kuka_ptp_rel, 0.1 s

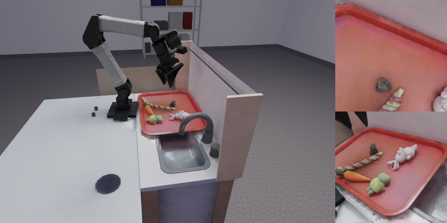R joints 0 66 58 -59 -7 -30, 223 0 144, 39 12 -91, 50 -86 9, 56. Camera 193 -913 524, 3 86 -51, 100 -4 0

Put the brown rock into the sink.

PTP_REL {A1 -0.18, A2 0.17, A3 -0.78, A4 1.45, A5 -0.61, A6 -0.49}
GRIP(55.8)
